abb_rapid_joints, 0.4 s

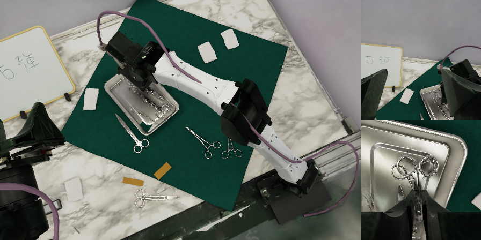R joints 33 146 134 -53 1 3, 475 -6 37, 36 21 -91, 49 -87 0, 12. L joints -19 56 50 13 -14 -12, 358 222 372, 99 -8 12, -10 -97 24, 88. Camera 155 -2 774, 21 -9 -97, -40 -91 0
T_ROB_R: MoveAbsJ [32.6,145.9,133.7,-52.8,1.2,3.0], vmax, fine, tool0;
T_ROB_R: g_MoveTo 11.8;
T_ROB_L: MoveAbsJ [-19.2,55.8,50.4,13.1,-13.9,-12.0], vmax, fine, tool0;
T_ROB_L: g_MoveTo 87.6;

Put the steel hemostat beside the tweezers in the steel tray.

T_ROB_R: MoveAbsJ [32.7,145.0,140.0,-59.7,1.5,3.5], vmax, fine, tool0;
T_ROB_R: g_MoveTo 23.8;
